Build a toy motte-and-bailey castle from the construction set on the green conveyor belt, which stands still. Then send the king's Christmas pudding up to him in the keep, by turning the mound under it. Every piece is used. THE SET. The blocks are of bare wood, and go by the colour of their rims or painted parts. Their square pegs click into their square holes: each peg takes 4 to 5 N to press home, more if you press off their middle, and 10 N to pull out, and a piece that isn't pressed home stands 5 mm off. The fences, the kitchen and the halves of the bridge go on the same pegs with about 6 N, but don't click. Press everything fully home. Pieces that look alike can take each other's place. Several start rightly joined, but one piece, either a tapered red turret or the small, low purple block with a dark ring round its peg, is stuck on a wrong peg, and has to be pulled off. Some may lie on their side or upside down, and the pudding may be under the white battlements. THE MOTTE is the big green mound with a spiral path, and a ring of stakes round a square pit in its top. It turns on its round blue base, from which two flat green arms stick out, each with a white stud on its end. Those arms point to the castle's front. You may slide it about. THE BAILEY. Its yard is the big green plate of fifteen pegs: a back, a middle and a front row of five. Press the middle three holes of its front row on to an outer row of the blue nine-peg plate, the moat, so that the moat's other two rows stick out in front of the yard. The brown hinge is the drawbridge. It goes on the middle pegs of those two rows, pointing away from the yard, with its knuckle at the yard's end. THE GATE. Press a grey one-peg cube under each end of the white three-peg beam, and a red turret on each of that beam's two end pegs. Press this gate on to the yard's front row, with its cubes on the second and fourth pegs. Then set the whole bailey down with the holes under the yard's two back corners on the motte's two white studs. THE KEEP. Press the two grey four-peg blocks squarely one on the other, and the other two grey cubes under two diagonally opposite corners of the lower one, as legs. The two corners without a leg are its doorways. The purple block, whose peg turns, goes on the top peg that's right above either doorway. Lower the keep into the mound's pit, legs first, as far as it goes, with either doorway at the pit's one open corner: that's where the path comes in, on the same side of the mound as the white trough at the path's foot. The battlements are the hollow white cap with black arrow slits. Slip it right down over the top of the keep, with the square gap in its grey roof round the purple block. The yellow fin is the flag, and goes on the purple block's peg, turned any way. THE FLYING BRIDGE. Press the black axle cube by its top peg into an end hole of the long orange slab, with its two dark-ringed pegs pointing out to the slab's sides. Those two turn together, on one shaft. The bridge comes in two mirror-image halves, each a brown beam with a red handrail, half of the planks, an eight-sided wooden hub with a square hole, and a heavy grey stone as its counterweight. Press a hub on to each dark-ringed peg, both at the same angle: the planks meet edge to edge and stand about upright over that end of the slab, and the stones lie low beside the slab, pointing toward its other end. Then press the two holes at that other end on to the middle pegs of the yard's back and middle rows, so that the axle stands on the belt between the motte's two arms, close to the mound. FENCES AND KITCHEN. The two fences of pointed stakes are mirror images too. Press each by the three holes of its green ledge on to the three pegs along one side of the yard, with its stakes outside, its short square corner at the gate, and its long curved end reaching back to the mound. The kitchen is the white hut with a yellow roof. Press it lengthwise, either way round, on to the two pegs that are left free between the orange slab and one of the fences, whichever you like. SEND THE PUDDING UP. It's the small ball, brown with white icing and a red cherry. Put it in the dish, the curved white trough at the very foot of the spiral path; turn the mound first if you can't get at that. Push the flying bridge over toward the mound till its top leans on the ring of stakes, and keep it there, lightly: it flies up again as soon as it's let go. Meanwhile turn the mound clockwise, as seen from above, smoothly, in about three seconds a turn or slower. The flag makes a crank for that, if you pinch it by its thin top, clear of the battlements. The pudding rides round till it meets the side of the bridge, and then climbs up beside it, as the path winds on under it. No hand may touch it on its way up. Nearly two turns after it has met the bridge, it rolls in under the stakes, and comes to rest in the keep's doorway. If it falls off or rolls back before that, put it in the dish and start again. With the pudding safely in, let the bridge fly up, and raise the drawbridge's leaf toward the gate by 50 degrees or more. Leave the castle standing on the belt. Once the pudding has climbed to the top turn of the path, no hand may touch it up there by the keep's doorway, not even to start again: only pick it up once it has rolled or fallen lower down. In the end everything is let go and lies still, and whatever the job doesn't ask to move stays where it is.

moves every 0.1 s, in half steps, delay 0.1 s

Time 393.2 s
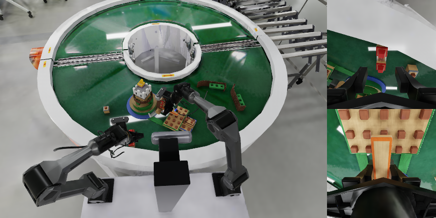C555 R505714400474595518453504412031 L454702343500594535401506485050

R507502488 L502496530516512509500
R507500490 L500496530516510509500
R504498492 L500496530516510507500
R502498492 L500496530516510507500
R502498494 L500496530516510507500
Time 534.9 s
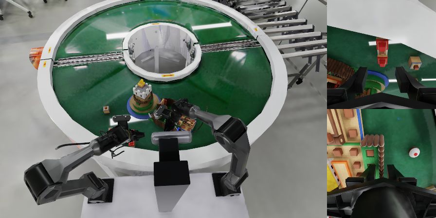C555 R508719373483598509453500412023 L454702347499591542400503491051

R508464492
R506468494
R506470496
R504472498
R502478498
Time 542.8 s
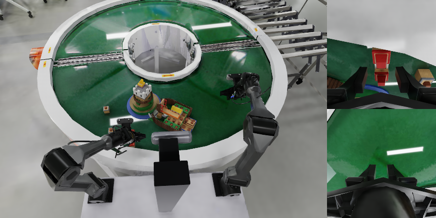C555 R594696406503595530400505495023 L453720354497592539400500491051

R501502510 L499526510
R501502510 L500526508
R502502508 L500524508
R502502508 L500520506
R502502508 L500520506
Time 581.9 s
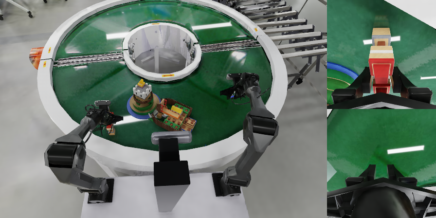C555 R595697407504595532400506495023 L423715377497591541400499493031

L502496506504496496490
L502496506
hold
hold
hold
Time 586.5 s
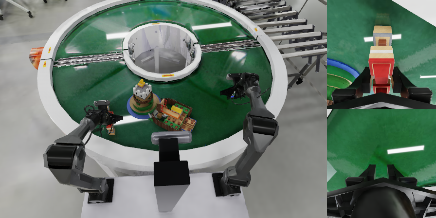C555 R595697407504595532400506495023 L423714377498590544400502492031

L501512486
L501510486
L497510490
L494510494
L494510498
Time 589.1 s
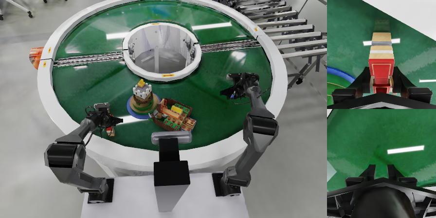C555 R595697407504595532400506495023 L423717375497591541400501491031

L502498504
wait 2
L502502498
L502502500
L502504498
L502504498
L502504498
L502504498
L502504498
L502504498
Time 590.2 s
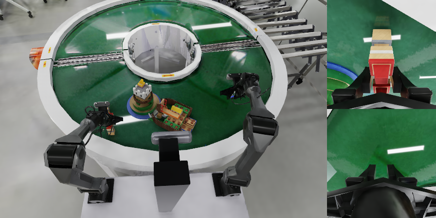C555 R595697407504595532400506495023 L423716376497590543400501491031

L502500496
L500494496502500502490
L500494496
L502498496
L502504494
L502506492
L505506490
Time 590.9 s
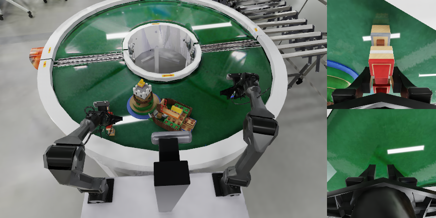C555 R595697407504595532400506495023 L422715377496589545400500491031

L507506490
L508506492
L508508494
L506508498
L502506502
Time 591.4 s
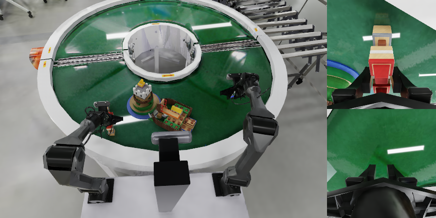C555 R595697407504595532400506495023 L423715377496589545400500491031

L498506504
L494506506
L492506504
L492508500
L496508494
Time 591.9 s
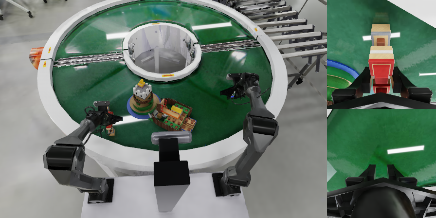C555 R595697407504595532400506495023 L422714377496589545400500492031

L501508490
L505510488
L507510486
L509508488
L512506493
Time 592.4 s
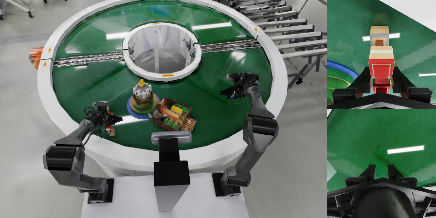C555 R595697407504595532400506495023 L422715376496589545400500491031

L508506498
L502506500
L500518498494500500490
L498528494488500499490
L497536486484500499490
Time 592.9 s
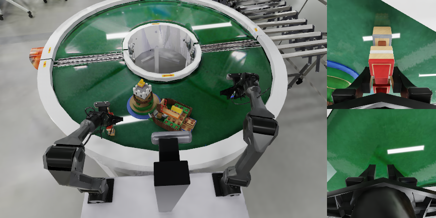C555 R595697407504595532400506495023 L423715376496590544400500491031

L497538476482498499490
L497532478484498499490
L497530478484498499490
L499530478484498499490
L499530478484498499490
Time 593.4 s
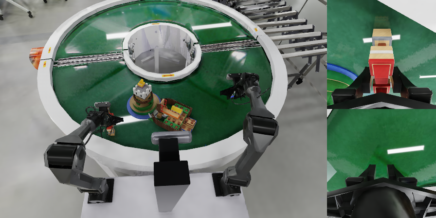C555 R595697407504595532400506495023 L423716376496590543400500492031

L499520488490498499490
L498512496496498500490
L500502504500500500490
L499494512504500500490
L499494512
L499496510
L498500504
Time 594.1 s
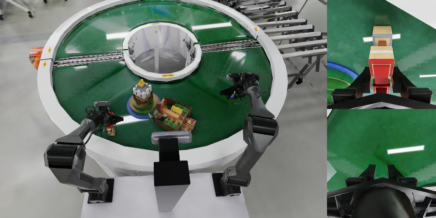C555 R595697407504595532400506495023 L423716377496590544400500492031

hold
L498504502
hold
hold
hold
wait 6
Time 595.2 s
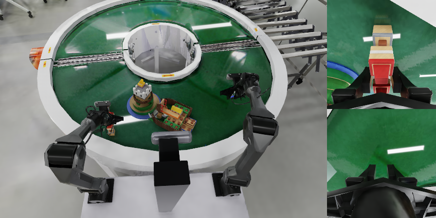C555 R595697407504595532400506495023 L423716377496590544400500492031

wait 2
L500486500
L500472500
L500466498
L500464494
L500472494
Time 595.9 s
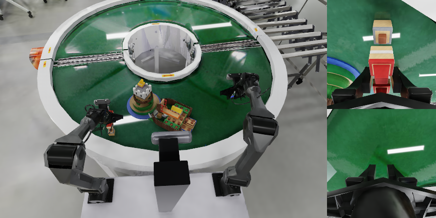C555 R595697407504595532400506495023 L423713379496589545400500491031

L500478492
L502486492
L502490492
L502492494
L502494494
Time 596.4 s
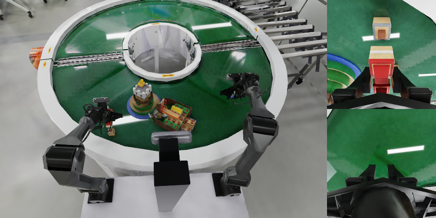C555 R595697407504595532400506495023 L423710378496590544400500491031

L502494494
L502494494
L500494494
L500494494
L502494494
L502494494
L502494494
L502494494
L502494494
L503492488500502498490
L503490484
L503502488
L501518488
L501526490
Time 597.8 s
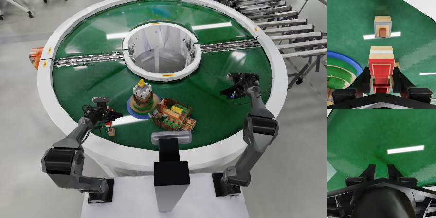C555 R595697407504595532400506495023 L423708378497589546400500492031

L500528494
L500528496
L500528496
L500528496
L500526496
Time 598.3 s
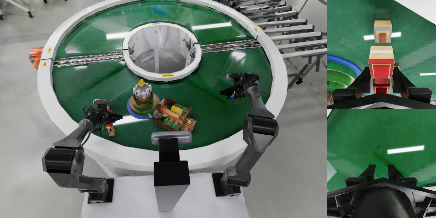C555 R595697407504595532400506495023 L423711377497589546400501492031

L500522496
L498518496
L498516496
L498514494
L498514494
L498514494
L498514494
L500514496
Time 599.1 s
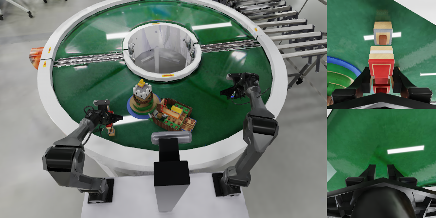C555 R595697407504595532400506495023 L423712377497589546400501492031

L500512496
L500506498
L500504498
L500504498
L500504498
L500504498
L500504498
L500504498
hold
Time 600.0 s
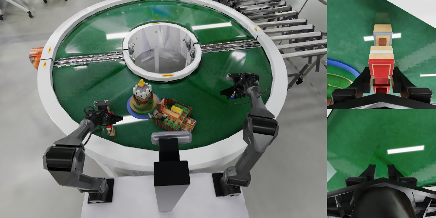C555 R595697407504595532400506495023 L423714377497589545400501492031

hold
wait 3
L495512490494502504490
L491524479488504505490
L493522480490504505490
L495514486492502504490
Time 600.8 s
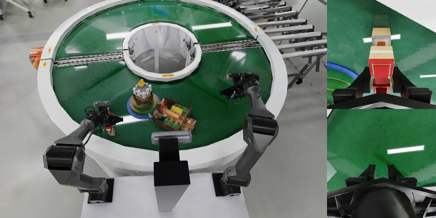C555 R595697407504595532400506495023 L423716375496591542400499493031

L502494502502500498490
L507480514508498494490
L505480514508498496490
L505482512506500496490
L503482510506500498490
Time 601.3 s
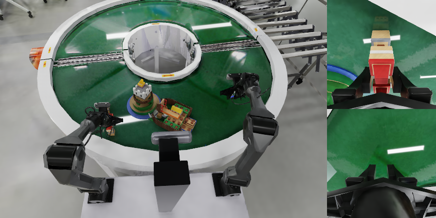C555 R595697407504595532400506495023 L423716375497590543400500493031

L503482510
L503484510
L501484510
L502484508
L502484508
L502484508
L502484508
L500484508
L500484508
L502486508
L502486506
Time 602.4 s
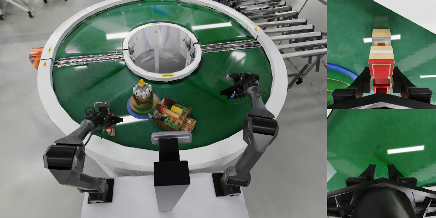C555 R595697407504595532400506495023 L423716376497590544400500493031

L502486506
L502486506
L502488506
L500488506
L500488506
L502488506
L502488506
L502488506
L500488506
L500486506502500500490
L498484506500500502490
L498486506
L498490502
L500494500502500500490
L502498500502500498490
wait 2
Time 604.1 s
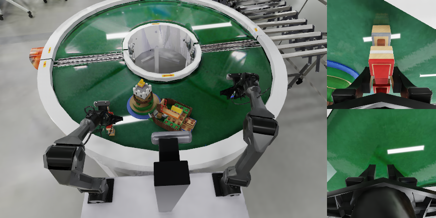C555 R595697407504595532400506495023 L423714377496590544400500492031

hold
L502498496
hold
hold
hold
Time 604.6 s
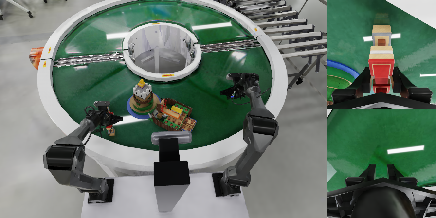C555 R595697407504595532400506495023 L423714377497589545400500492031

hold
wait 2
L499512488494500502490
L497522478488500503490
L497520480490498501490
L497514486492500502490
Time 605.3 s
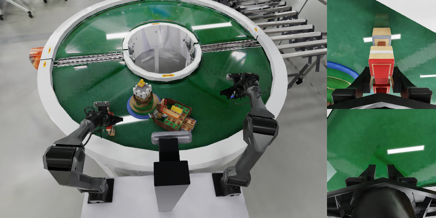C555 R595697407504595532400506495023 L423715375497590543400500492031

L500498504500500500490
L501486516506500498490
L501488516506500498490
L501488514506500500490
L501490512
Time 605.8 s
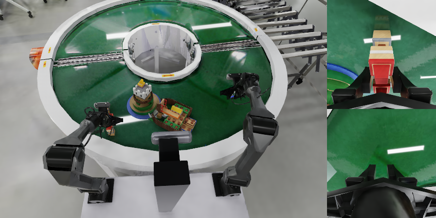C555 R595697407504595532400506495023 L423715375497590543400501492031

L499490512
L499490510
L499490510
L499490512
L499492510
L499492510
L499492510
L499492510
L499492510
L499492510
L500494508
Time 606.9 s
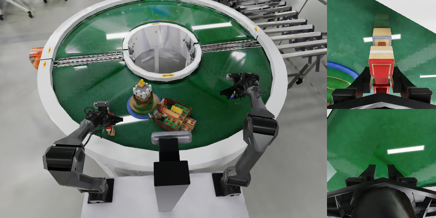C555 R595697407504595532400506495023 L423715376497590544400501492031

L500498504
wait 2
L498510492494502502490
L497520484490506505490
L497518486490506503490
L497518486490504503490
L500508496496500500490
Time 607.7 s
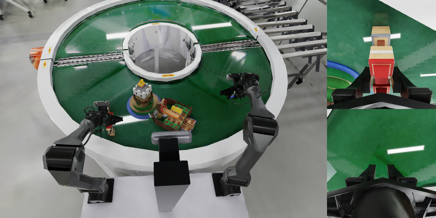C555 R595697407504595532400506495023 L423714376497590544400499494031

L502494506504496496490
L502496504502496496490
L502498504
hold
hold
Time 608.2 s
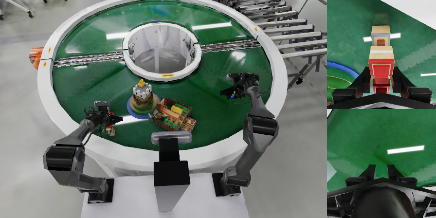C555 R595697407504595532400506495023 L423714377497589545400500493031

hold
hold
hold
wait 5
L498510492496500502490
L497518482490500503490
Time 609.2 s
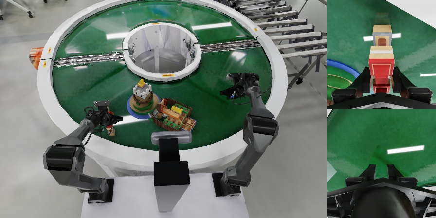C555 R595697407504595532400506495023 L423714377497589545400501493031

L497518484490500503490
L497518484492502504490
L499518488494502504490
L499516488494504502490
L499518488494504502490
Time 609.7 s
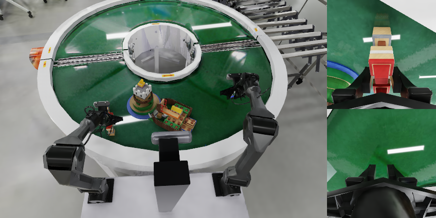C555 R595697407504595532400506495023 L423715376497590543400501491031

L499520488496504504490
L499520486
L499520486
L501518486
L503514486
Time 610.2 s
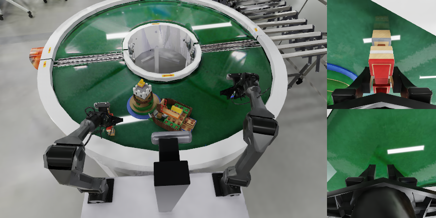C555 R595697407504595532400506495023 L423716375497590543400500491031

L503512486
L501510486
L499510490
L494508492
L494508496
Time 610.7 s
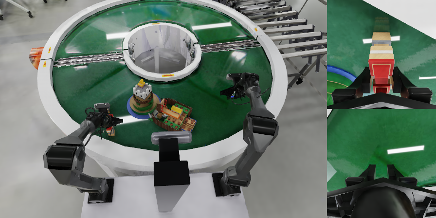C555 R595697407504595532400506495023 L423717374496591542400500491031

L494508500
L498508502
L504506502
L508504500
L508504496
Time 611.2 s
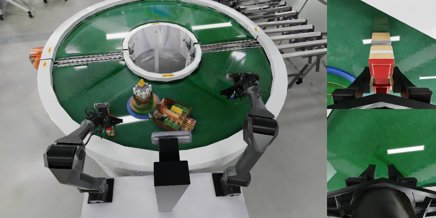C555 R595697407504595532400506495023 L422717375496591542400500492031

L506504492
L505506490
L501516484494502502490
L497528478488502501490
L498534472486502501490
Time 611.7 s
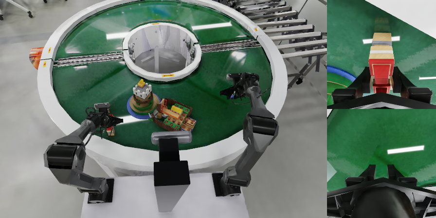C555 R595697407504595532400506495023 L423718375496591542400500491031

L496538466482502503490
L498534468484502503490
L498534468484502503490
L496532468484502503490
L496532468484502503490
L497524476490502503490
L497516484494502502490
L498508492498504502490
L498502498500504502490
L500502496
L500504496
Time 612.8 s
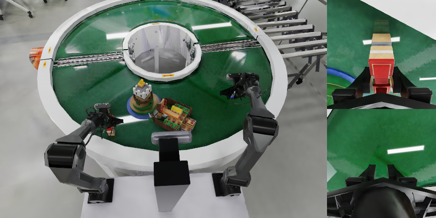C555 R595697407504595532400506495023 L423718374496591541400500491031

L500504496
L498504496
L498504496
L498504496
L500504496
L500504496
L500504496
L500504496
L498504496
L498504496
L498504496
L499524480490502501490
L498546466480500501490
L499558450472500500490
L498570432464498500490
L498562436466498500490
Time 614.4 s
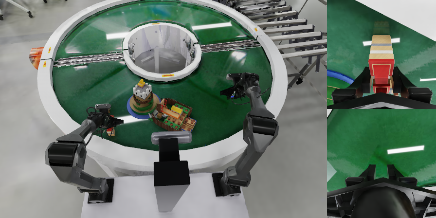C555 R595697407504595532400506495023 L423720374496592540400500492031

L498558438468498500490
L498558438468498502490
L498558438468498502490
L497542456478500501490
L497526476488500501490
L499510488494500502490
L500496504504502500490
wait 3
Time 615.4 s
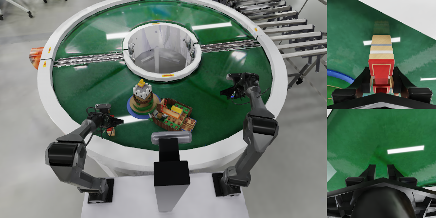C555 R595697407504595532400506495023 L423719375497591541400500493031

L500502496
L500502496
L500502496
L500502496
L500502496
hold
L500458498
L498414502
L482400535502494500490
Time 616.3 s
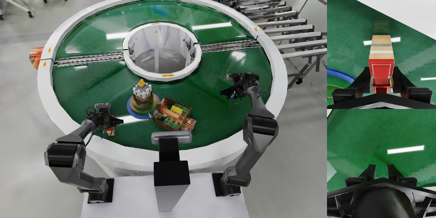C555 R595697407504595532400506495023 L423717375497591541400500493031

L468408568504490500490
L459446582504488500490
L457478578502490500490
L462496566502492500490
L473496547
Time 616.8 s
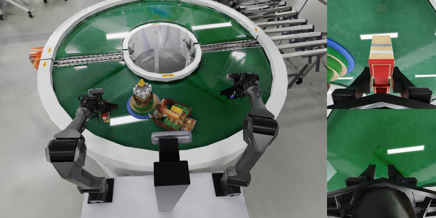C555 R595697407504595532400506495023 L416704388494590543401500486031

L482506533502496500490
L489514523
L491518522
L493514520
L495510518
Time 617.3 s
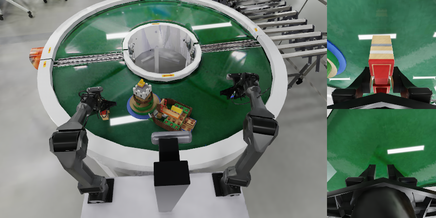C555 R595697407504595532400506495023 L413709394493590542401500484031

L495508514
L495508512504498500490
L495508510
L495508510
L496504508
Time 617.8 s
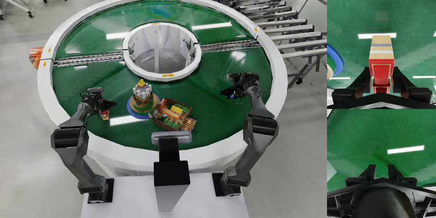C555 R595697407504595532400506495023 L412712395493590543401500484031

L496498504
L498494502
L498492502
L500492504
L500492504
L498492502
L498492502
L498492502
L500490504
L500490504
L500490502
L498490502
L498490504
L498496504
L500504502498500502490
L500508502
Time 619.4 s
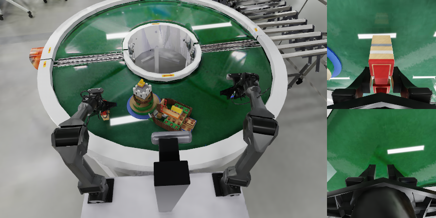C555 R595697407504595532400506495023 L411714396493590543401500484031

L498504502
L498496502
L500492504
L498490504
L498490504
L500490504
L500490504
L498490504
L500490504
L500490504
L500490504
L500490504
L500490504
L500490504
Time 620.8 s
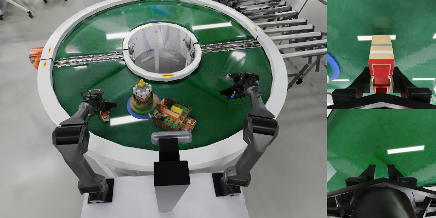C555 R595697407504595532400506495023 L411716396493591541401500483031

L500490504
L502492504
L502492504
L502496504502500500490
L502502504500500500490
L502500502
hold
L502498504
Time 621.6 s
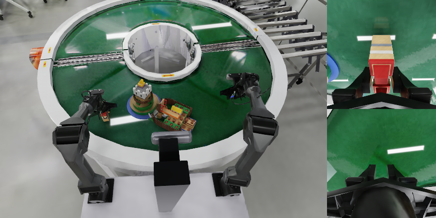C555 R595697407504595532400506495023 L411716396492591541402500483031

L502498504
L502498504
L502496504
L502496504
L502496504
L502496502
L504496502
L502496504
L502496502
L502496502
L502496502
L502496502
L502496502
L502496502
L502496502
L502496502
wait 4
L498500500
L498502500
L498504500
L498506500500498498490
L498508500
L498508498
L498512496
L498514494
